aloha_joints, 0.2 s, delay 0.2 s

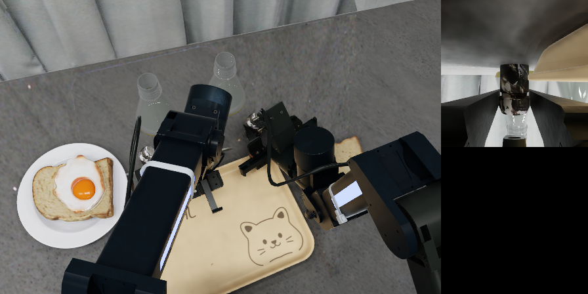R joints 7 150 67 60 -12 -4, 553 -158 36, 88 28 -38, -30 95 1, 36. L joints -32 152 128 -52 -9 -125, 485 -21 75, 23 1 -97, -97 -9 -23, 30. Camera 186 25 839, 39 -12 -91, -29 -96 0
[-0.562, 2.649, 2.229, -0.912, -0.152, -2.182, 0.36, 0.114, 2.625, 1.174, 1.041, -0.202, -0.070, 0.43]

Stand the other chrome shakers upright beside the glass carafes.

[-0.571, 2.741, 2.294, -0.905, -0.163, -2.198, 0.35, 0.114, 2.635, 1.179, 1.060, -0.203, -0.070, 0.00]
